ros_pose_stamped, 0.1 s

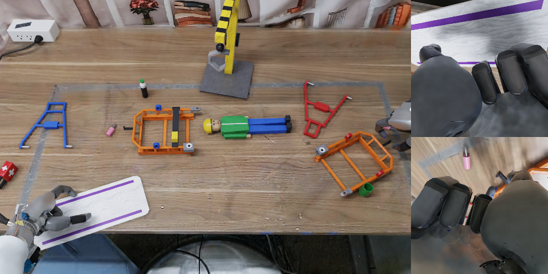R 512 -468 58, 3 -6 -100, -89 -45 1, 26, tips -34 -151 227, -30 -185 228, -10 -145 132, 11 -149 125, 27 -153 115. L 350 353 20, 19 -51 -84, 74 64 -22, 71, tips -38 126 238, -38 209 237, -4 146 139, 19 148 135, 33 153 123. Camera 38 34 879, 52 -1 -86, -2 -100 0
right_pose: {position: {x: 0.5124, y: -0.4683, z: 0.0583}, orientation: {x: 0.850, y: -0.525, z: 0.028, w: 0.021}}
right_gripper: {position: 0.0261}
right_thumb: {thumb_x: -0.0339, thumb_y: -0.1514, thumb_z: 0.2267}
right_index: {index_x: -0.0303, index_y: -0.1848, index_z: 0.2277}
right_middle: {middle_x: -0.0098, middle_y: -0.1452, middle_z: 0.1317}
right_ring: {ring_x: 0.0107, ring_y: -0.1488, ring_z: 0.1251}
right_little: {little_x: 0.0269, little_y: -0.1533, little_z: 0.1151}
left_pose: {position: {x: 0.3501, y: 0.3526, z: 0.0200}, orientation: {x: 0.370, y: 0.885, z: -0.206, w: 0.194}}
left_gripper: {position: 0.0710}
left_thumb: {thumb_x: -0.0378, thumb_y: 0.1260, thumb_z: 0.2381}
left_index: {index_x: -0.0379, index_y: 0.2086, index_z: 0.2374}
left_middle: {middle_x: -0.0038, middle_y: 0.1457, middle_z: 0.1391}
left_ring: {ring_x: 0.0185, ring_y: 0.1477, ring_z: 0.1351}
left_little: {little_x: 0.0327, little_y: 0.1527, little_z: 0.1228}

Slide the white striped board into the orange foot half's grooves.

right_pose: {position: {x: 0.5145, y: -0.4692, z: 0.0501}, orientation: {x: 0.849, y: -0.527, z: 0.030, w: 0.019}}
right_gripper: {position: 0.0245}
left_pose: {position: {x: 0.3441, y: 0.3518, z: 0.0140}, orientation: {x: 0.366, y: 0.887, z: -0.211, w: 0.186}}
left_gripper: {position: 0.0726}
left_thumb: {thumb_x: -0.0378, thumb_y: 0.1261, thumb_z: 0.2381}
left_index: {index_x: -0.0377, index_y: 0.2082, index_z: 0.2375}
